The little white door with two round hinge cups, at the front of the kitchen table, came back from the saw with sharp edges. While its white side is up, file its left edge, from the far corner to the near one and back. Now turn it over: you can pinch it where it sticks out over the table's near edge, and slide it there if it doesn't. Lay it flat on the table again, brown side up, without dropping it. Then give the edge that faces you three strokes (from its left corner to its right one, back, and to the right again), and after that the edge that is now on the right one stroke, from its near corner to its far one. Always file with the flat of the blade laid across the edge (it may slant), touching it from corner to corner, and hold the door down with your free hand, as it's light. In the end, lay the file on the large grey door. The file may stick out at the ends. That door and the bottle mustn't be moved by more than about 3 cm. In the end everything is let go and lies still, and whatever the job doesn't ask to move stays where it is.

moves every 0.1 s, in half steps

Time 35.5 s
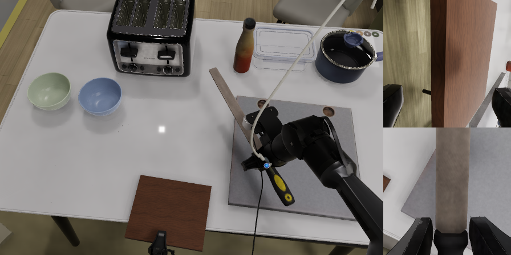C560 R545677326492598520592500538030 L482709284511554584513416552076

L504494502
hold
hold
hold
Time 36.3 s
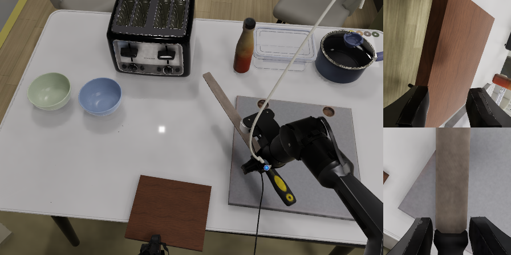C560 R545679325492598519588498547030 L479703285507557582483420557021

R501524492501452484490 L405480542478398436471
R506514497503452484490 L409490544483392437489
R512502503505454484490 L415502543489386441500
R517494507507456483490 L423506541493384442500
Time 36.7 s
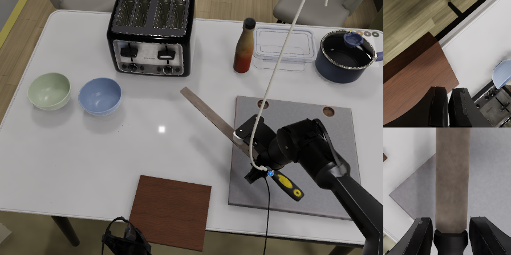C560 R545680325494598519573491567030 L463700293479565573427440532000

R523486510509458483490 L431510536499382446500
R529476514509460483490 L433514534502382450500
R535470513508460481490 L434518530506380455500
R537468509506460481490 L436522528509380459500
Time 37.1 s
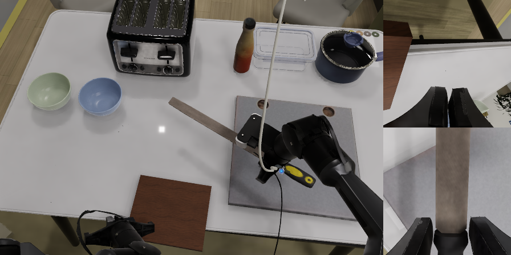C560 R549678329497597523555483581030 L451701299453572551412463471000

R539468505506460479490 L440526525511378463500
R538468503506460479490 L446528523513378463500
R536468503504458478490 L452528520515376465500
R532470503504456478490 L457528518517376464500
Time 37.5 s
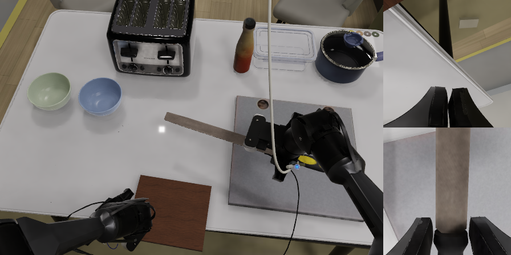C560 R554674331500597526534476591030 L440703303441579519448481417000

R524472502502452478490 L467528517519376466500
R518476500502450478490 L475528516521374466500
R502480498500446480490 L490526519523374464500
R488484495498444480490 L502522522525374464500
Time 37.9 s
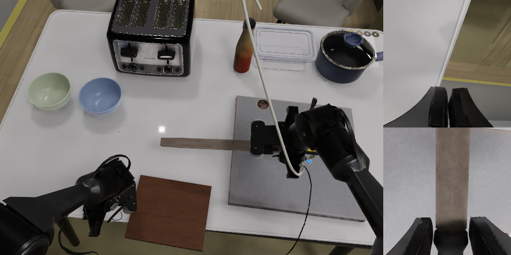C560 R555670332502596528505472596030 L434705305452587488515494401000

R463490493496440482490 L518516529527374462500
R443498493497436484490 L531510537529372461500
R417506489495434488490 L550500550531372461500
R400510486495434490490 L564494563533370459500
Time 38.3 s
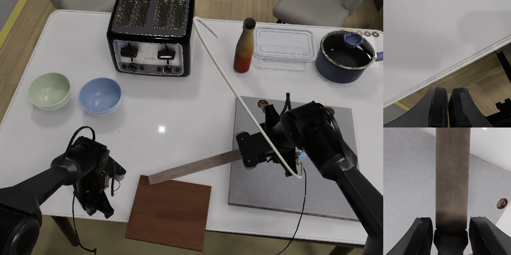C560 R547669332499596529474472592030 L436705307476594474570498428000

R378512480497434490490 L581486575529370461500
R365512475497436490490 L590480587527370462500
R359516470499444490490 L602476594521376464500
R363520468499452488490 L608478593515380467500
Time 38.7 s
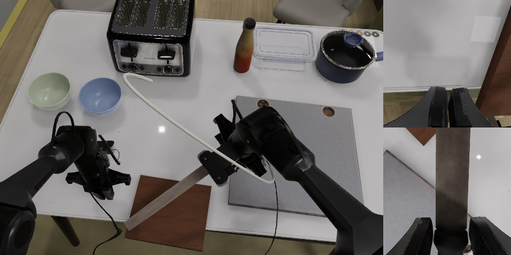C560 R521672330492596527439474575030 L449702316511597477599488496000

R371524471503466484490 L618486588506386473500
R377526474506474481490 L626492584498390478500
R404522484511486483490 L619500572495406484500
R427516492511494485490 L608506561493420487500
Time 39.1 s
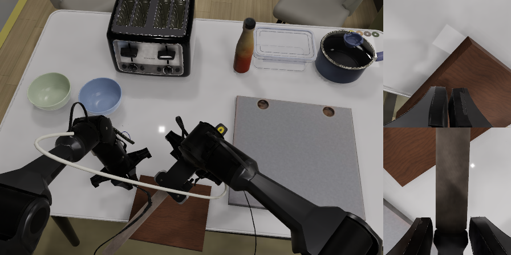C560 R499677326494596529426477563030 L465702322526594479587487547000

R460506499511498487490 L583504551499442490500
R480498502509500489490 L562502545503458490500
R500498498505500492490 L542504541509472491500
R508502495501502494490 L529506540513482491500
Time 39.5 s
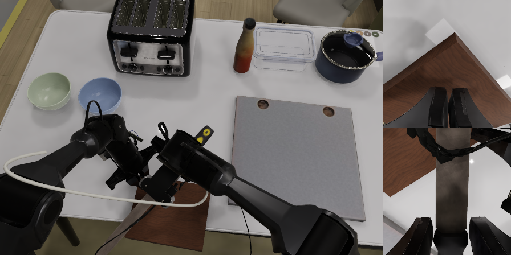C560 R494680326497595531425477562030 L471705323528593477578492561000

R511508493499500494490 L523516536515486491500
R511514493 L521524534515488491500
R509514493498498496490 L521524530515490491500
R507512493 L518520529515490491500
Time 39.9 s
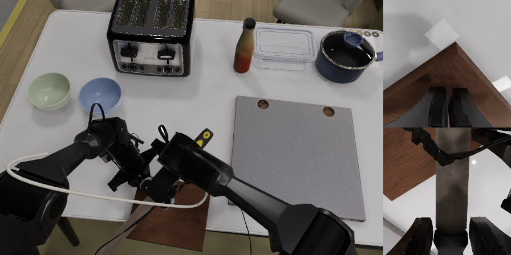C560 R494683326498595530424479562030 L471709323528593477578492562000

R507504493 L519520531515490491500
R510498495 L519522533515490493500
R510494495 L519516533515490493500
R510492495 L519516533515488493500
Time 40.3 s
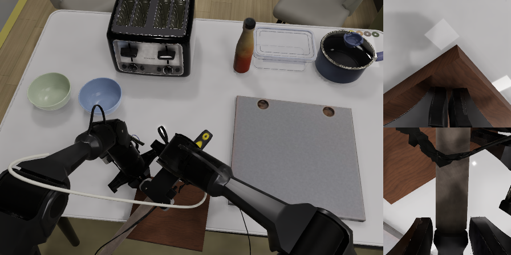C560 R494684326498596529424479562030 L471710323528593477578492562000

R512492495 L519514531513488493500
R512492495 L518514529513488493500
R510492497 L518514529513488493500
R508488497 L519514531513488493500
R506488499 L518514529513488493500
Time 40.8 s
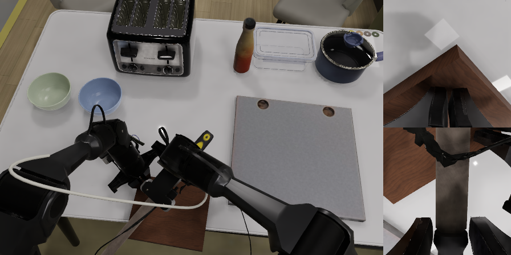C560 R494684325498596529424479562030 L471710323528593477578492562000

R504492500 L518514529513488493500
R504496498 L518514529513488493500
L518514529513488493500
L518514529513488493500
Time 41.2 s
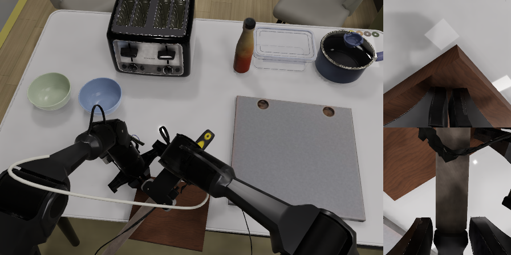C560 R495683325499595530424480562030 L471710323528593477578492562000

L518514529513488493500
L518514529513488493500
R496514502502500502490 L518518529513488493500
R494526504506498501490 L517524529513488493500
R493528507508500501490 L517528529513488493500
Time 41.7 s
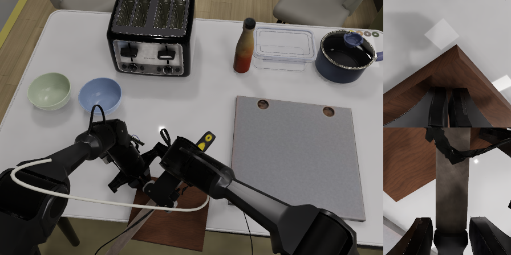C560 R496686325500595531424480561030 L471710323528593477578491562000

R493524507510500499490 L517532529513488493500
R495516506510502495490 L517530529514488495500
R499512506509502493490 L517530529514488495500
R513512507505498494490 L517530529514488495500
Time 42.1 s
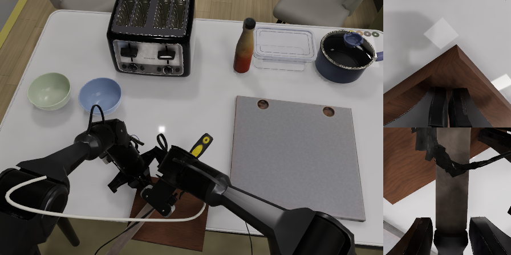C560 R494687325501594535423478560030 L471710323529593477578491562000

R529518510501494494490 L517530529514488495500
R549526506497490494490 L517530529514488495500
R565530505496488494490 L517530531514488495500
R570532500494488495490 L517530531514488495500
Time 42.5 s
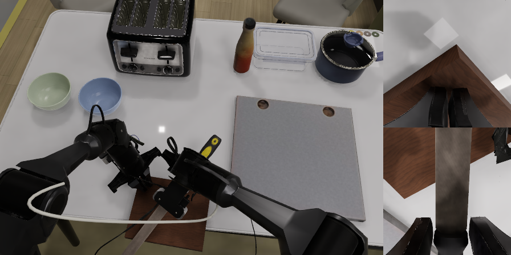C560 R502690324502594533421481558030 L471710323529593477578491562000

R568532498492486497490 L517530529514488495500
R566532496492486497490 L517530529514488495500
R566532494492484499490 L517530529514488495500
R563532491492484499490 L517530531514488495500
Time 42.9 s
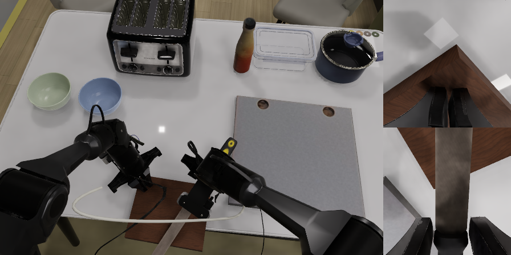C560 R514694322501596529416485552030 L471710323529593477578491562000

R563532491490484499490 L517530531514488495500
R563532489490486501490 L517530529514488495500
R563532487490486501490 L517530529514488495500
R551530488492488501490 L517530529514488495500
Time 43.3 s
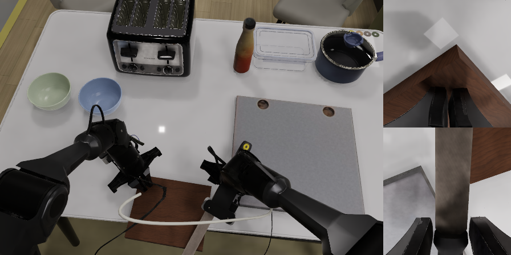C560 R525697320499597525412488546030 L471710323529593477578491562000

R541528488492490501490 L517530529514488495500
R508520499498498500490 L517530529514488495500
R483514508500504498490 L517530531514488495500
R457508514504512496490 L517530529514488495500
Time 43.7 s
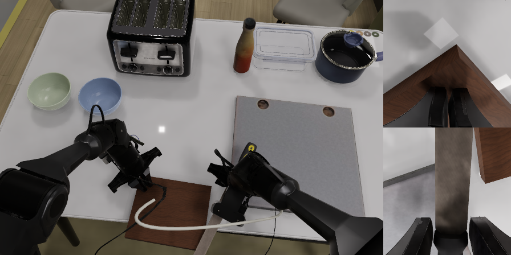C560 R527697320499597525411488544030 L471710323529593477578491562000

R445504519505516494490 L517530529514488495500
R440506521503520494490 L517530529514488495500
R438506521504520496490 L517530531514488495500
R440504521504520496490 L517530529514488495500
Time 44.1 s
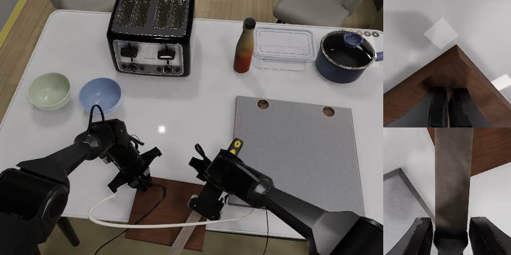C560 R516695323503595530415487550030 L471710323529593477578491562000

R440502521504518496490 L517530529514488495500
R439498519506518496490 L517530529514488495500
R441498519506518496490 L517530531514488495500
R441496517508518495490 L517530531514488495500
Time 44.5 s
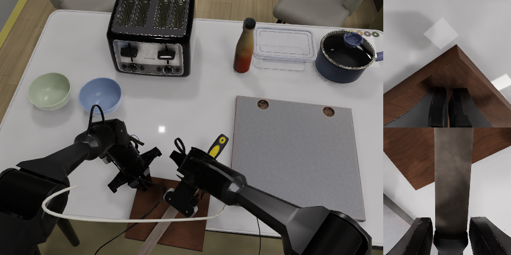C560 R505692326506594534419485557030 L471710323529593477578491562000

R443494517508518495490 L517530529514488495500
R453496514506516496490 L517530529514488495500
R463498513506514497490 L517530529514488495500
R491504511504504498490 L517530531514488495500
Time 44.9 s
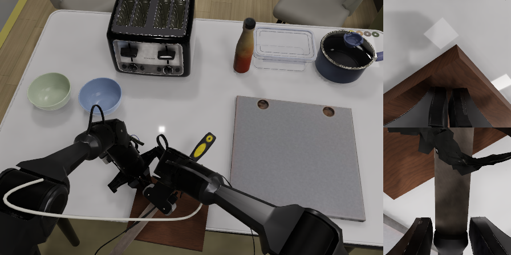C560 R497691327509593537424483562030 L471710323529593477578491562000

R513510511502494498490 L517530531514488495500
R537518509498488496490 L517530529514488495500
R555524507494484495490 L517530531514488495500
R565526505491482493490 L517530529514488495500
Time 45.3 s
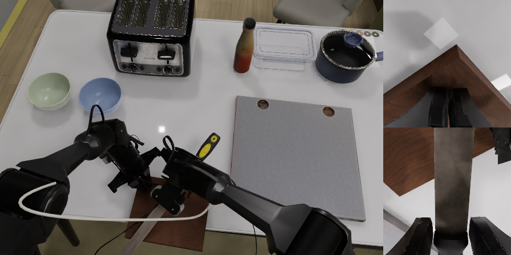C560 R502693327508593535420485559030 L471710323529593477578491562000

R564528501492480495490 L517530529514488495500
R560528497492478495490 L517530529514488495500
R558528495492478497490 L517530529514488495500
R558528493492478497490 L517530529514488495500
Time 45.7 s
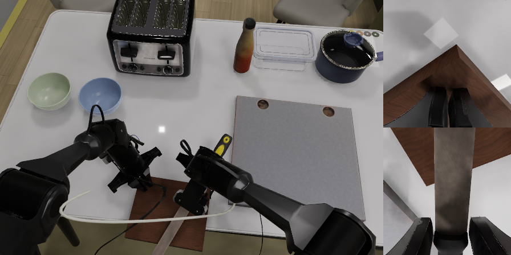C560 R512696326507595531414489550030 L471710323529593477578491562000

R557528491492478499490 L517530531514488495500
R557530487492478499490 L517530531514488495500
R557530485492478499490 L517530529514488495500
R547528488492482499490 L517530529514488495500
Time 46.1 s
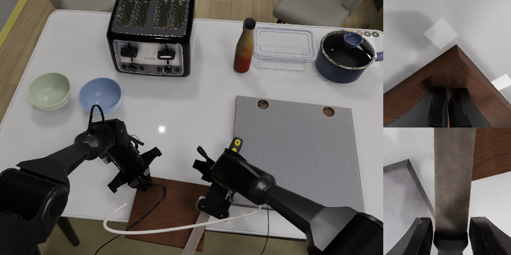C560 R522699324504596528409492540030 L471710323529593477578491562000

R539526489494486501490 L517530531514488495500
R522520494496492500490 L517530531514488495500
R510516497 L517530529514488495500
R502514500 L517530529514488495500
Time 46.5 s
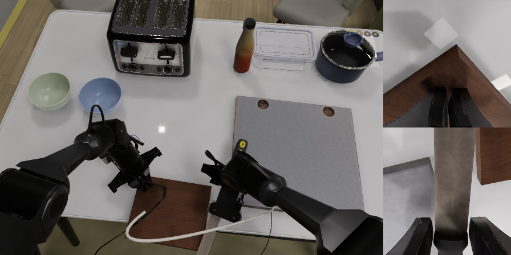C560 R525700322503596527407493536030 L471710323529593477578491562000

R500514500 L517530531514488495500
R500514500 L517530529514488495500
R502512500 L517530529514488495500
R502512500 L517530529514488495500
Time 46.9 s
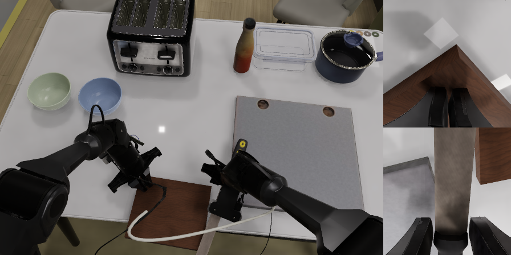C560 R525700323502596527407492536030 L471710323529593477578491562000

R500512498 L517530529514488495500
R500510498 L517530529514488495500
R500508498 L517530529514488495500
R500504498 L517530529514488495500
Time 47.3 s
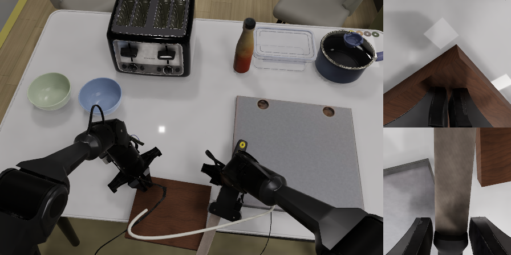C560 R525701323502596526407492536030 L471710323529593477578491562000

L517530529514488495500
L517530531514488495500
L517530531514488495500
R502482496492510505490 L518502529514488495500
R503460494487522509490 L518472527514488495500
R501440486483544517490 L523440530519490492500
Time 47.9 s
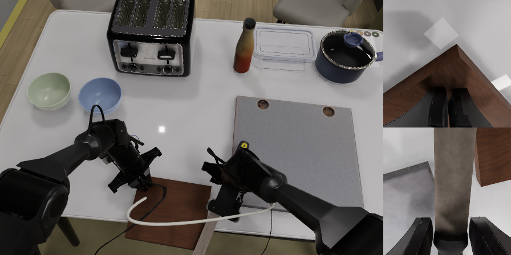C560 R525700322501597523409492540030 L471710323529593477578491562000

R498426480482562524490 L527410536525492492500
R500438480486580525490 L532380547537494489500
R505454486488590521490 L537368553545496486500
R514480495491592515490 L538376551547496482500
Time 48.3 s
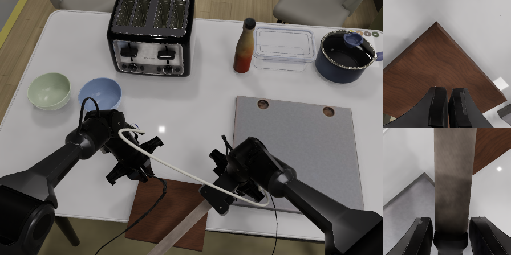C560 R527694319499599514436488576030 L473694325529595487579483558000

R520496504493590511490 L538384551545498482500
R521504514497588508490 L538400547543498482500
R524512520496586504490 L538410545541498482500
R522512522498584504490 L540424541539500483500
